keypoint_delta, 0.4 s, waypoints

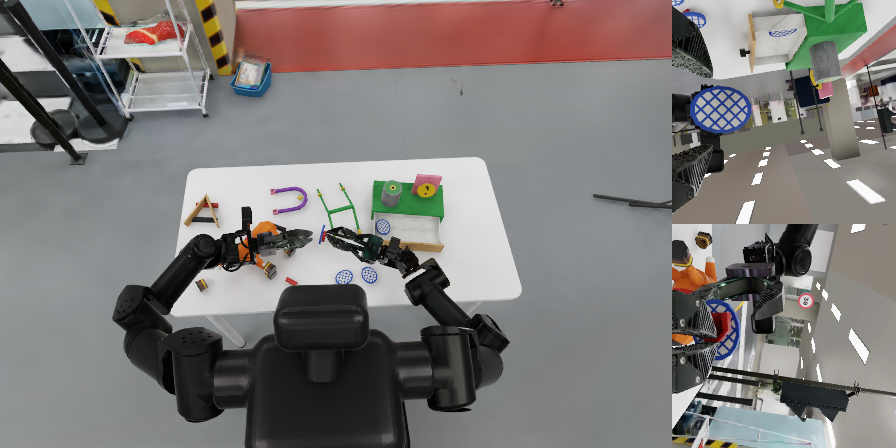R -17 1082 546, -94 -11 33, 35 -15 93, 4. L -68 1078 534, 98 2 19, 5 -98 -17, 63. Camera 1280, 0 88 47, 100 0 0

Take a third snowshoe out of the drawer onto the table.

R500500500501500504498501496 L526501506500506498500497497
